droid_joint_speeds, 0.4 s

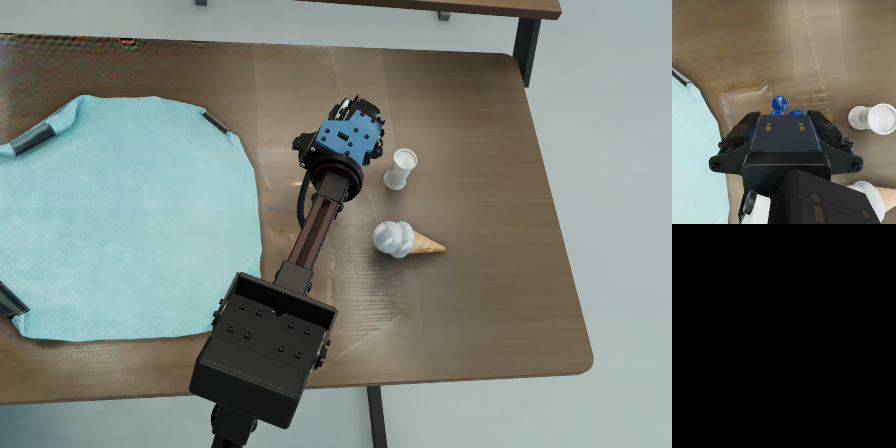R joints -23 25 -12 13 54 -24, 431 -153 59, 40 -1 -92, -7 -100 -2, 46. Camera -4 -2 743, 44 -19 -88, -7 -98 18

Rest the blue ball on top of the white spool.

[-0.27, 0.28, -0.70, 0.07, 0.46, -0.19, 0.50]
